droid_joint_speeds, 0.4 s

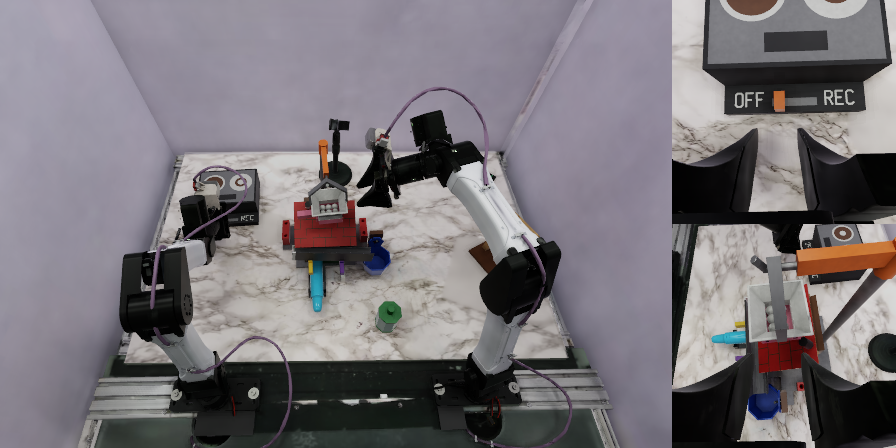R joints 19 107 111 -53 -59 -46, 375 -34 293, 4 92 -39, 100 -4 0, 46. L joints 7 100 48 20 3 2, 445 359 63, 84 6 -54, 7 -100 -1, 38. Camera -158 45 954, 56 -2 -83, -2 -100 2

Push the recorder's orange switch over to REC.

[0.00, 0.00, 0.00, 0.00, 0.00, 0.00, 0.46, 0.00, 0.02, 0.00, 0.05, 0.00, -0.01, 0.57]
